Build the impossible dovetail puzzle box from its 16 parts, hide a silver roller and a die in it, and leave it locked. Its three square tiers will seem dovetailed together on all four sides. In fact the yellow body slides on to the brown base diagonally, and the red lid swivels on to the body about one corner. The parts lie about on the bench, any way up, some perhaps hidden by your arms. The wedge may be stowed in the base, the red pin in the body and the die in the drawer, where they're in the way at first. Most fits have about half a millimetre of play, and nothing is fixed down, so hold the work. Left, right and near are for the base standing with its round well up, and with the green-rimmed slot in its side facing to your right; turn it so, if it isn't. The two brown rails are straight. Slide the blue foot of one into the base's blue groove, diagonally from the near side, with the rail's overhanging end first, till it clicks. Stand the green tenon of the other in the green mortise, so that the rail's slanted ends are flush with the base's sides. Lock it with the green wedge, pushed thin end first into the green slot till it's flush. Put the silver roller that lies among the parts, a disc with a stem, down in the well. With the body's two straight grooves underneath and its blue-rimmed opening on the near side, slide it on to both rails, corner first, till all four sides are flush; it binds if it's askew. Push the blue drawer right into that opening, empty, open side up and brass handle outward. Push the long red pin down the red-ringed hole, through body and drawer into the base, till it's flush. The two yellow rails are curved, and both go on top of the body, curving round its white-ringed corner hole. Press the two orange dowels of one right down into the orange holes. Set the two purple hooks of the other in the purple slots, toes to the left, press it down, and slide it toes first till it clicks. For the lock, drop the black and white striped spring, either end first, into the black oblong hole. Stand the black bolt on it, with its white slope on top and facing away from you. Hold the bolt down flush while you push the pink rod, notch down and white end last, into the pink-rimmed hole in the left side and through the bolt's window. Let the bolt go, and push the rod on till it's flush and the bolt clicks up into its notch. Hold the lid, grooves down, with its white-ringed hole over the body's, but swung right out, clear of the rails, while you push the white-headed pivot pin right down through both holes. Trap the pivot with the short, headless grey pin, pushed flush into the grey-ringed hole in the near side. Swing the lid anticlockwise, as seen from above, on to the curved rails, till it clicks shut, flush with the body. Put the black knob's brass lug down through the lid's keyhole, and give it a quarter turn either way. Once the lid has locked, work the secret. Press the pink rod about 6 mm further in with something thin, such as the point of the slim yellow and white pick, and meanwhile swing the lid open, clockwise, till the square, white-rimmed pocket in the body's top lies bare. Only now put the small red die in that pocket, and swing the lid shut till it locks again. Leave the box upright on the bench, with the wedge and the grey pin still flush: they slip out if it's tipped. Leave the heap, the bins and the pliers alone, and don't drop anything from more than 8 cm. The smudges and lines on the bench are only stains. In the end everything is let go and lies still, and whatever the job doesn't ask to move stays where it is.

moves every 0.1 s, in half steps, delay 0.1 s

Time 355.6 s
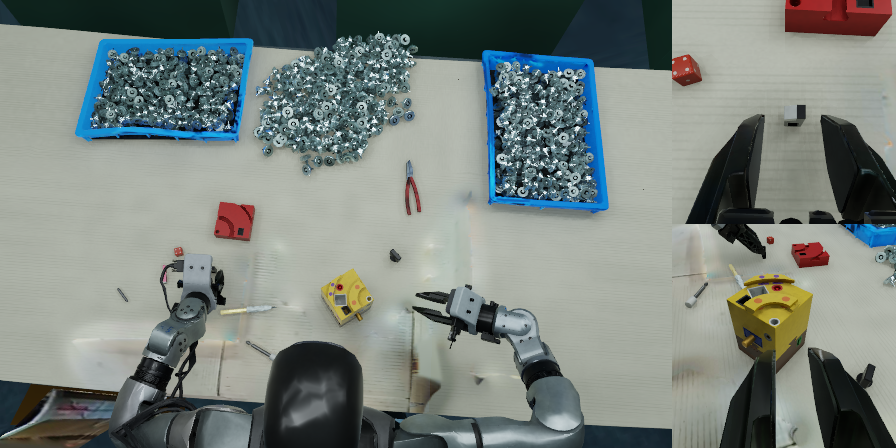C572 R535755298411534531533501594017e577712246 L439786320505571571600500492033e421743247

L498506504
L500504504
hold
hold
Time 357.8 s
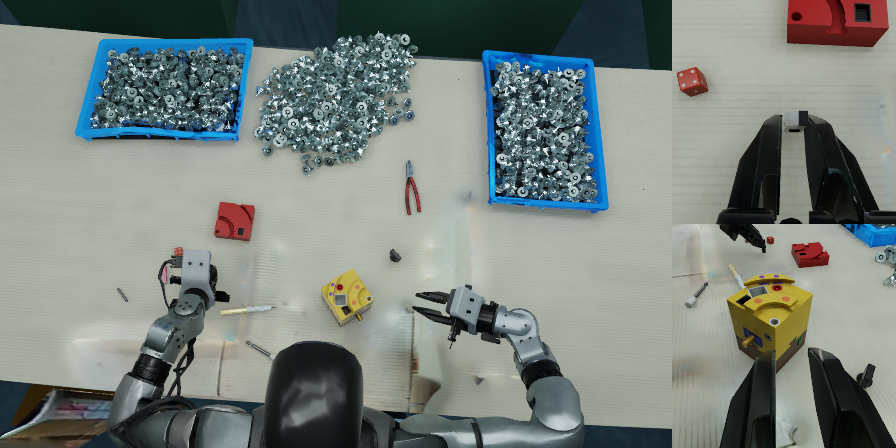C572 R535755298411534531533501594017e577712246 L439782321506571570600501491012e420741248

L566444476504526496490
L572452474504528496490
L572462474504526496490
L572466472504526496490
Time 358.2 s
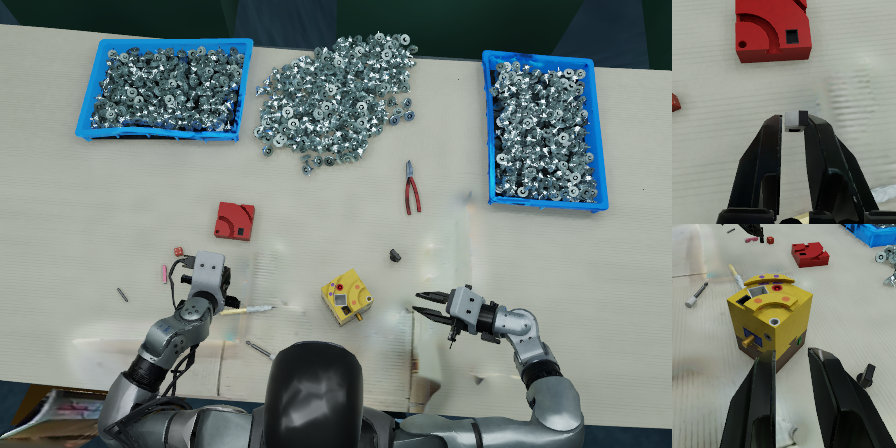C572 R535755298411534531533501594017e577712246 L449773317517569570597499477012e418738248

L576468472506528496490
L574470474506528496490
L576474472504530496490
L578478467502530496490
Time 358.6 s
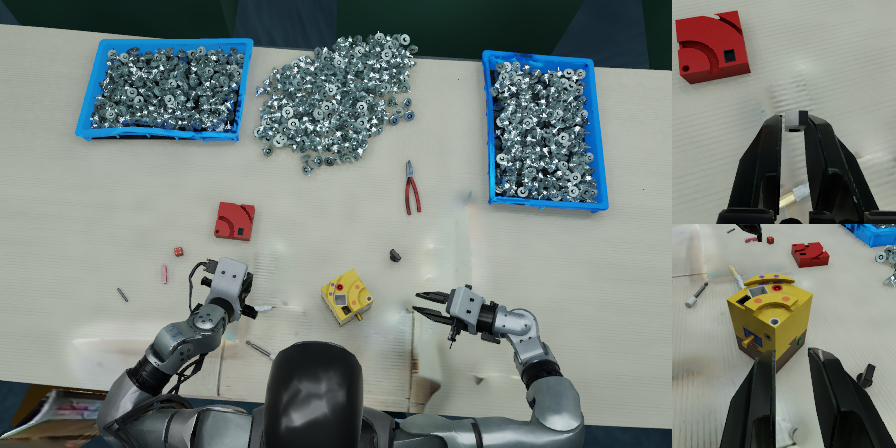C572 R535755298411534531533501594017e577712246 L461767313530566569593498462012e418737250

L576482468502528498490
L575484466502530498490
L579486463502530496490
L575488464502530496490
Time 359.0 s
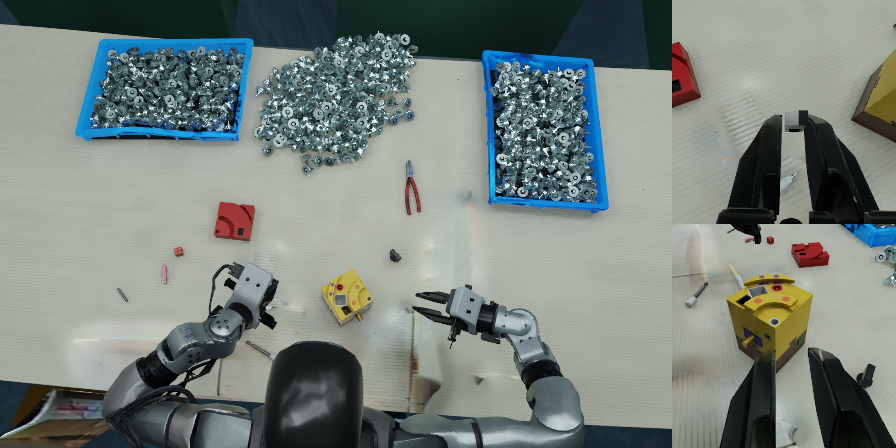C572 R535755298411534531533501594017e577712246 L474762309542563565585498447012e420738255

L577490463500530496490
L577492463500530498490
L575494464500530498490
L571500462500530498490
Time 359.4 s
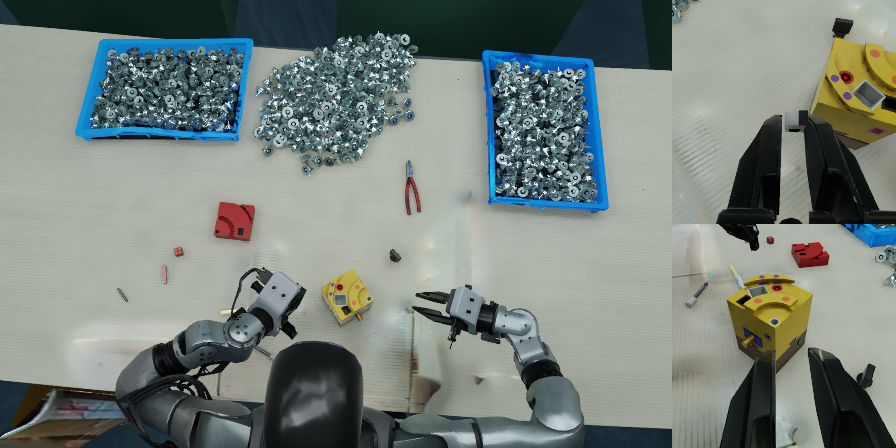C572 R535755298411534531533501594017e577712246 L487758304555560559574498433012e423740262

L563504467500526498490
L558504471502524498490
L546504478502520500490
L531504485502514502490
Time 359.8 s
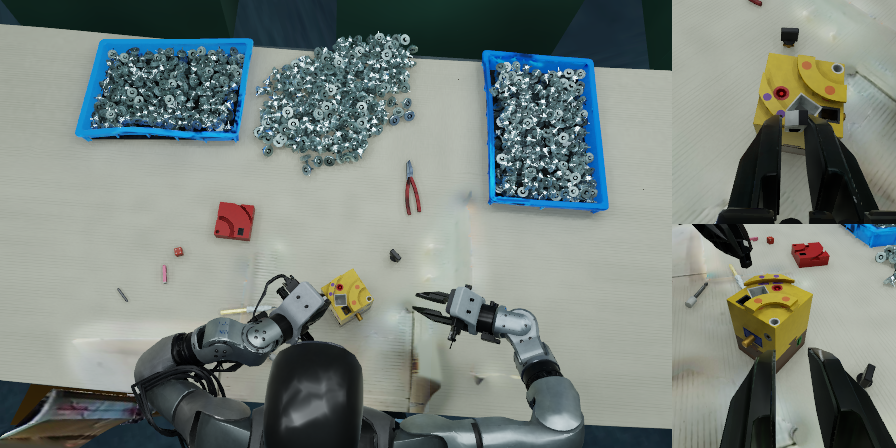C572 R535755298411534531533501594017e577712246 L498758299565558550563497422012e429743268

L525508490498510504490
L521510492499508506490
L521510492497508506490
L519510490497506506490
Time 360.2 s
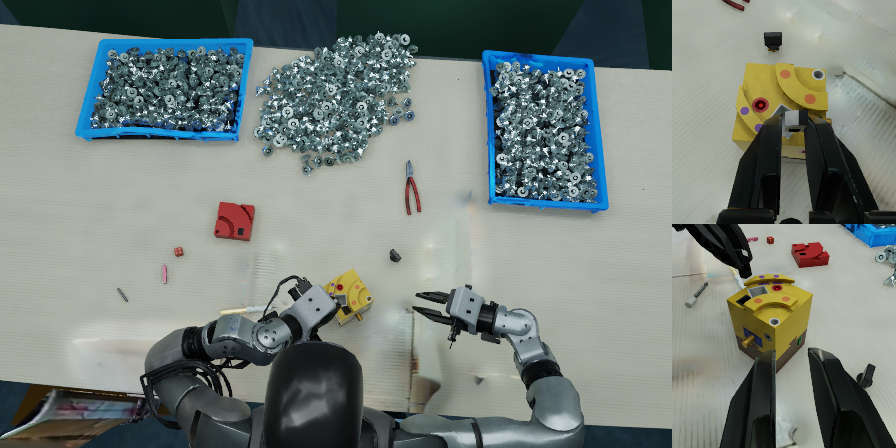C572 R535755298411534531533501594017e577712246 L503758298566559546558499419012e433744271

L517508491496506504490
L517508491496506504490
L515508493496506504490
L515506493496506504490
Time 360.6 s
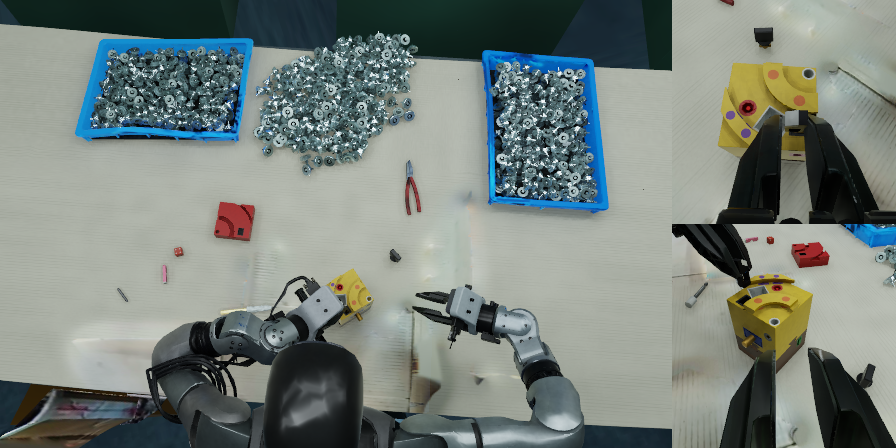C572 R535755298411534531533501594017e577712246 L505759297566561544557498418012e435744274

L509504493
L508502495
L506502496
L506500498
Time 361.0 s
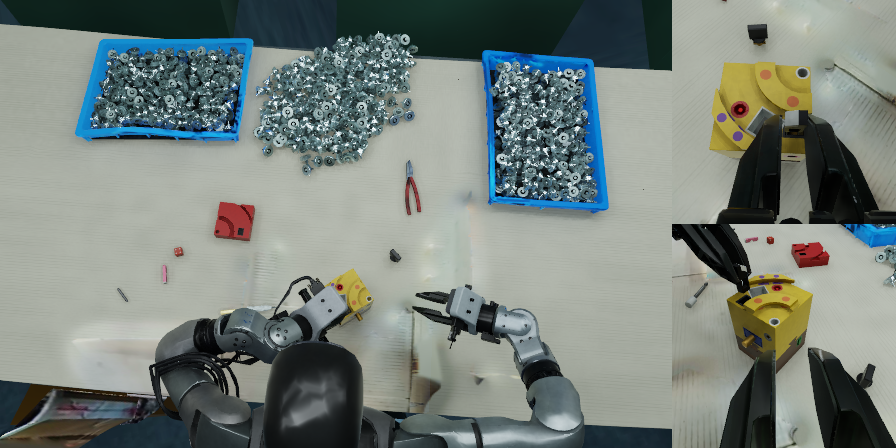C572 R535755298411534531533501594017e577712246 L506760296565563542556498417012e436744275

L506500498
L506500498
L506498498
L506498498
L506500498
L506500498
L504500498
L504500498
L504500498
L504500498
L504500498
L504500498
L504500498
hold
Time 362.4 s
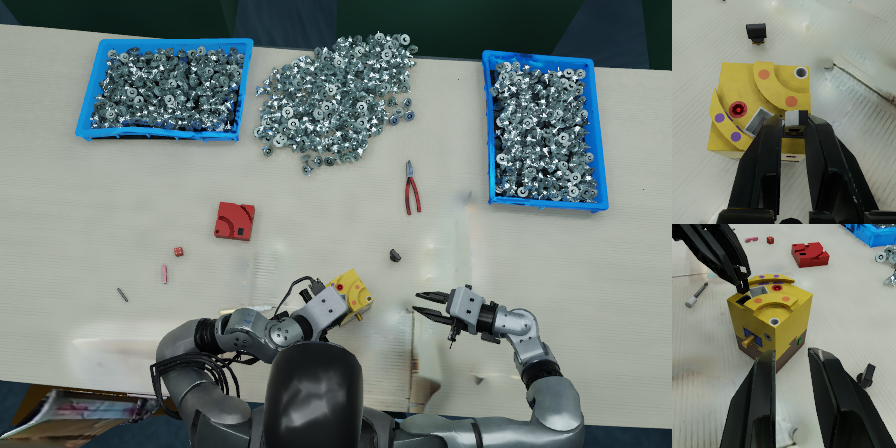C572 R535755298411534531533501594017e577712246 L506760296565563542555498417012e436744275

hold
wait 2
L502502502500500504490
L502508502499500508490
L500512500497500510490
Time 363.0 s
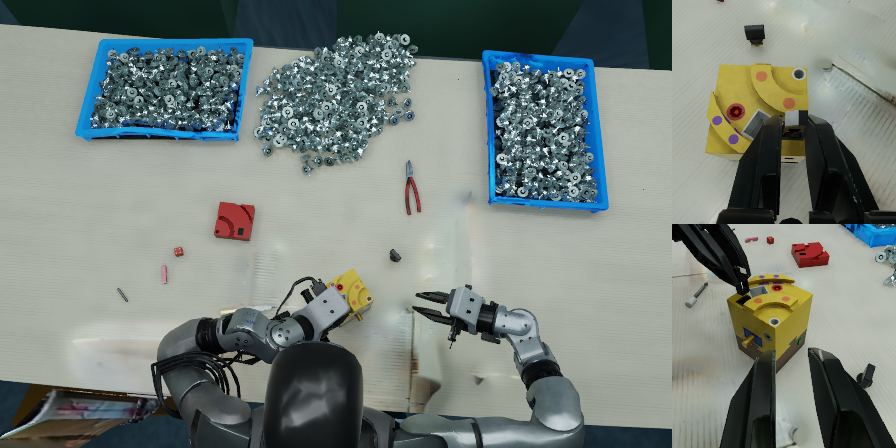C572 R535755298411534531533501594017e577712246 L506760296565563542555499416012e437744276

L500516498495500512490
L500510498495500508490
L500506498
L498504498
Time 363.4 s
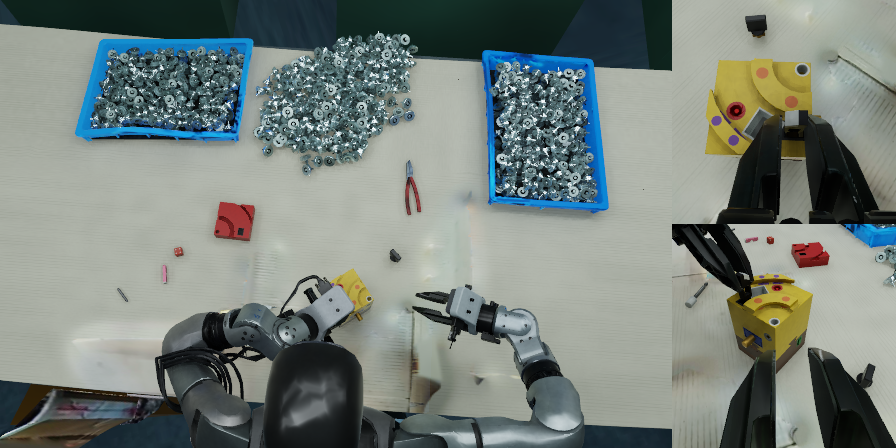C572 R535755298411534531533501594017e577712246 L507762296561567541555501416012e439743278

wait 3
L500504498
L500506498
L500508498
L500508500
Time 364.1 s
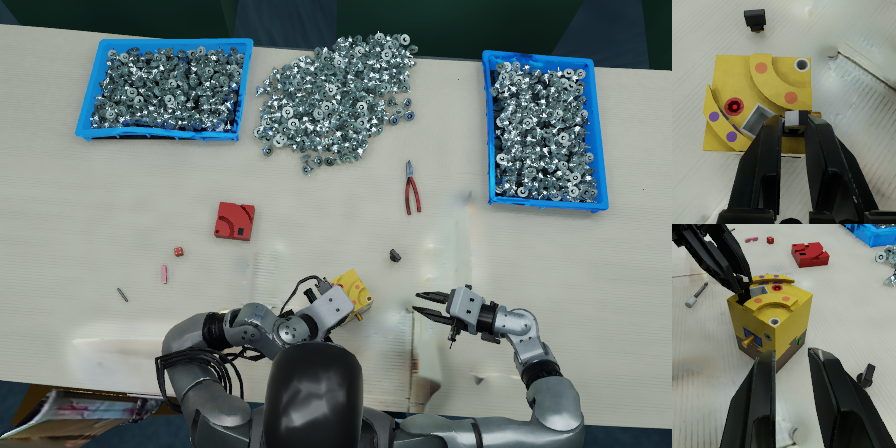C572 R535755298411534531533501594017e577712246 L506763296561568541555501417012e439743277

L500508498
L500508498
L500510498
L502512500
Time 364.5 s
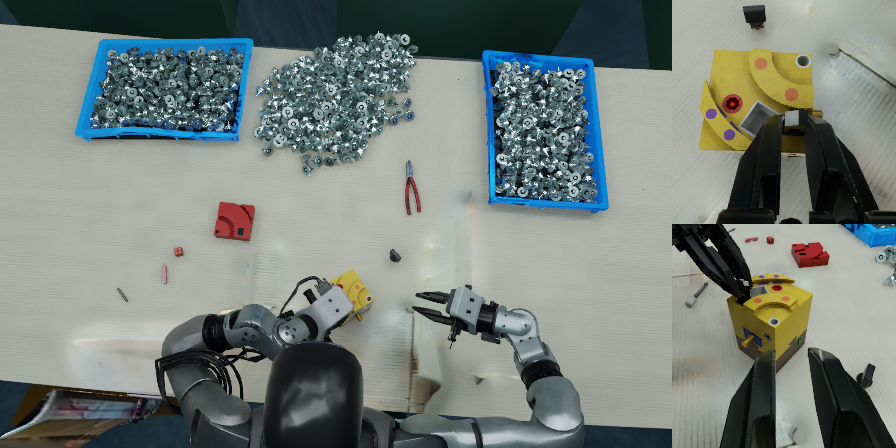C572 R535755298411534531533501594017e577712246 L506764296561568541555500417012e439744277

L502512500
L500508500
hold
hold
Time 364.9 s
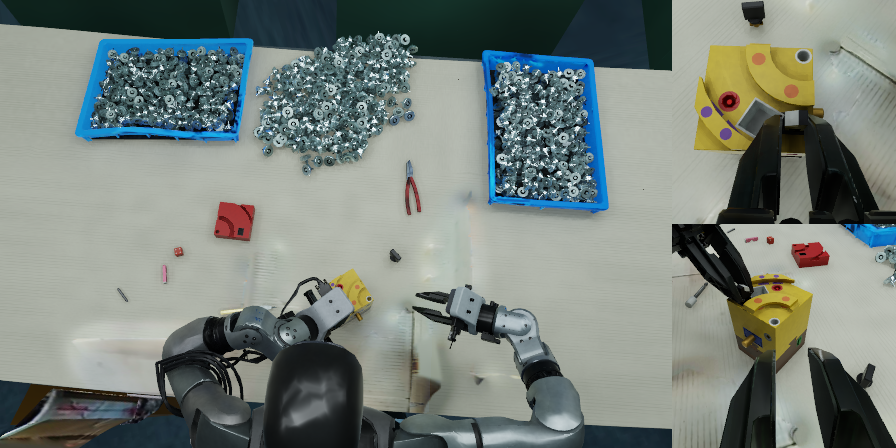C572 R535755298411534531533501594017e577712246 L506766296561568541555501417012e439745276

hold
hold
L500500500500500500514
L500500500500500500509
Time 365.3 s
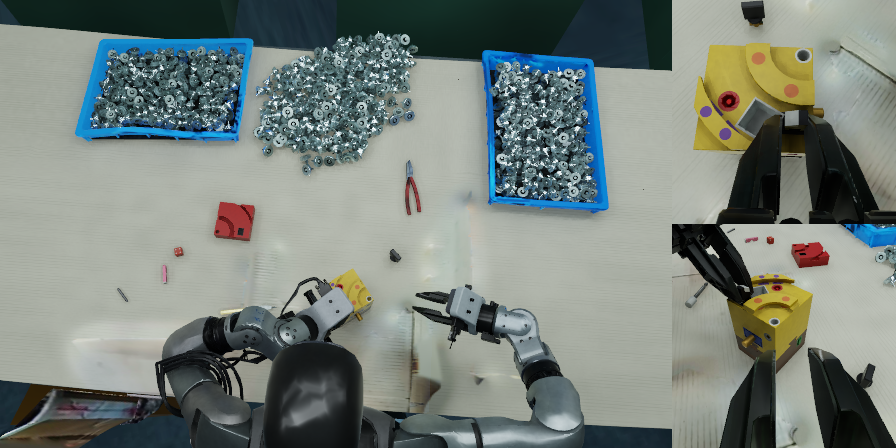C572 R535755298411534531533501594017e577712246 L506766296561568541555501416012e438745276

L500500500500502500507
hold
hold
hold
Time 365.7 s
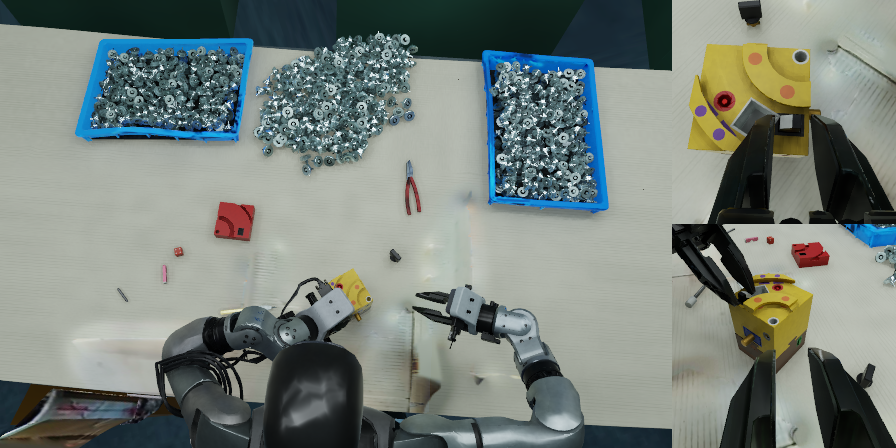C572 R535755298411534531533501594017e577712246 L506766296561568540554500416021e438745276

hold
hold
hold
hold
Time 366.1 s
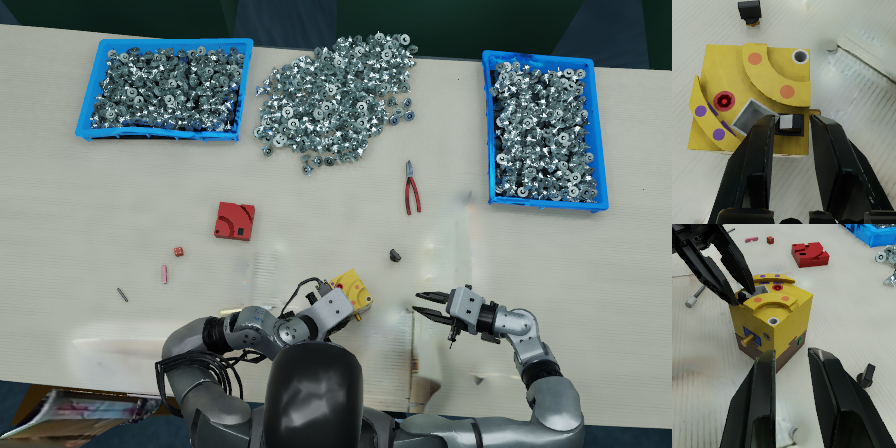C572 R535755298411534531533501594017e577712246 L506766296562568539554500416021e438745275

L494476501509498487500
L488452501516498475500
L465448517515480469500
L451454532507464465500
L424476549501450470500
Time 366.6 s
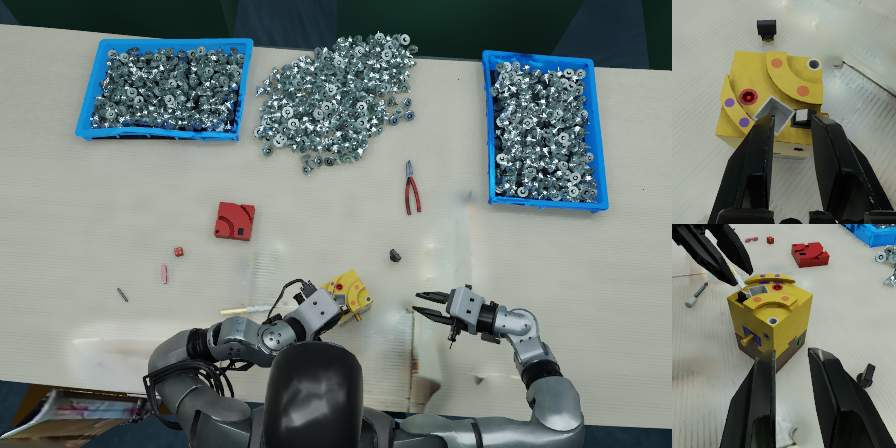C572 R535755298411534531533501594017e577712246 L501761297565559548561498420021e432745268

L409490558502446474500
L397502559504446480513
L394508557507448483513
L388516550509452489508
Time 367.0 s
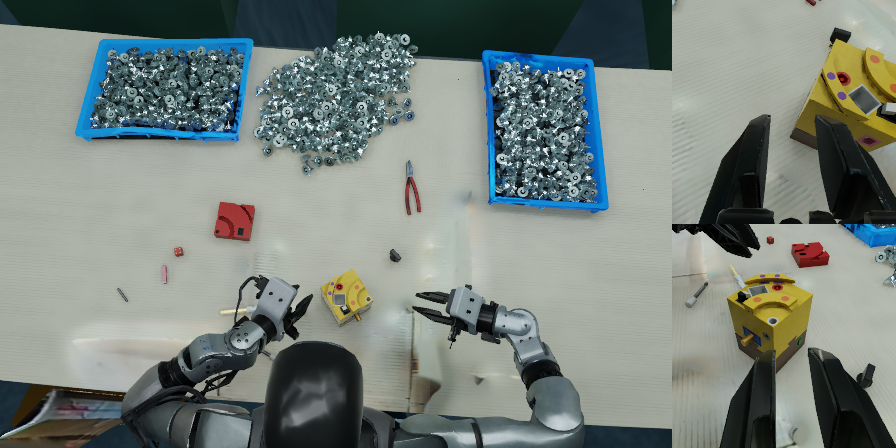C572 R535755298411534531533501594017e577712246 L485763305554553566582486444029e424745252

L387520544511454493500
L382524534512456497500
L382526528512458499500
L379528518512460503500
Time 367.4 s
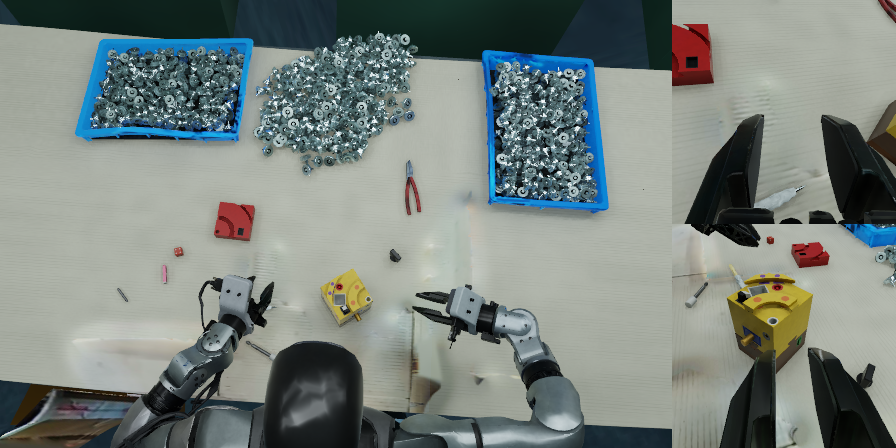C572 R535755298411534531533501594017e577712246 L465769311535550580594484469033e422744239

L379528514512462505500
L378532504511466507500
L377534496509466509500
L379536488507468513500
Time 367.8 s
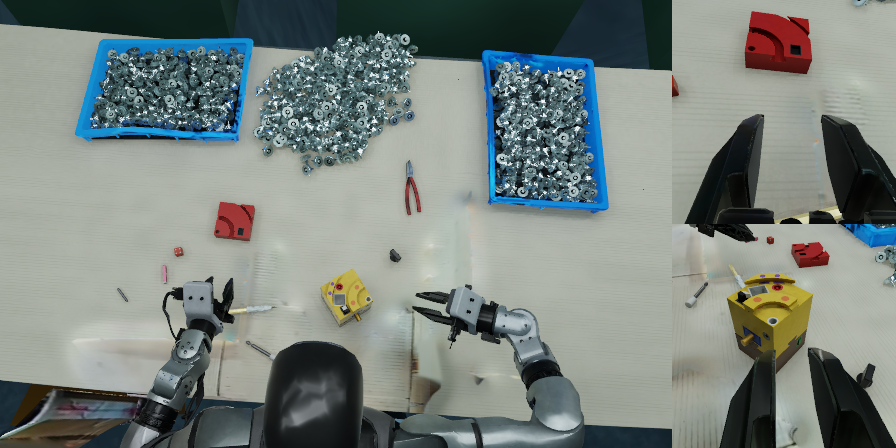C572 R535755298411534531533501594017e577712246 L444775313514546588599488490033e423744230

L380540482507470513500
L396536479505476514500
L408534478503480514500
L436524481501486512500
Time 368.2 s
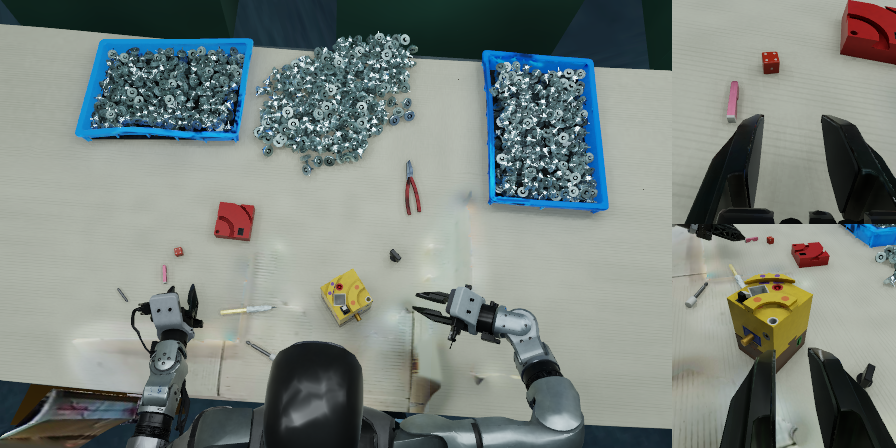C572 R535755298411534531533501594017e577712246 L425782311495543590600495507033e426745226

L452520484501490508500
L473510488500496504500
L481506492500498502500
L492502495
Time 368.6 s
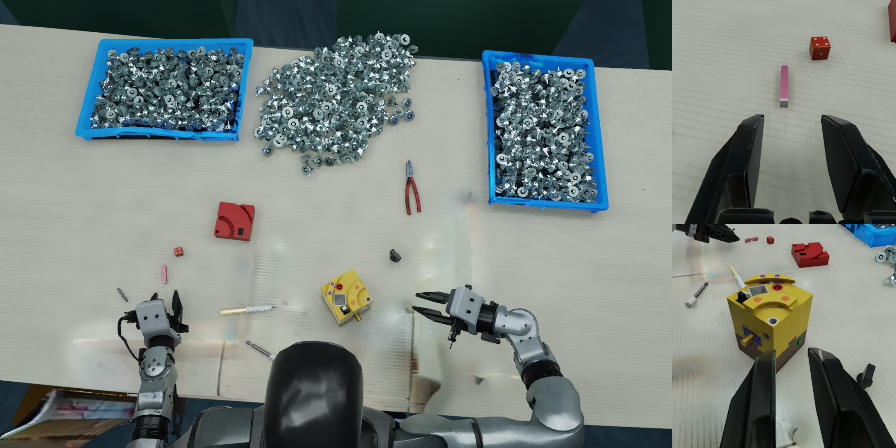C572 R535755298411534531533501594017e577712246 L416785309488542590599499513033e427746225

L498502496
L500500496
L499500494
L499500494
L499500494
L499502494
L499502494
